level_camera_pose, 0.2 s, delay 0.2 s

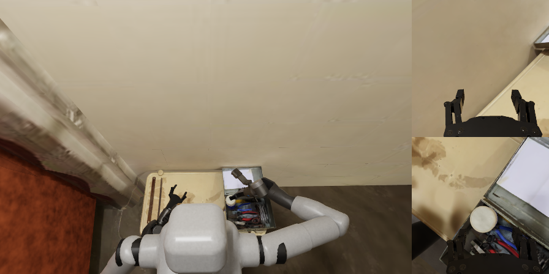R 167 1234 315, -34 93 14, 78 19 60, 72. L -163 1258 349, 44 9 89, 74 52 -42, 72. Camera 1447, -1 87 50, 100 1 0
R542808329466593514578519560072 L459814337544509589574552458072

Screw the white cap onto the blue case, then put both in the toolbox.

R541808328466593514577520560072
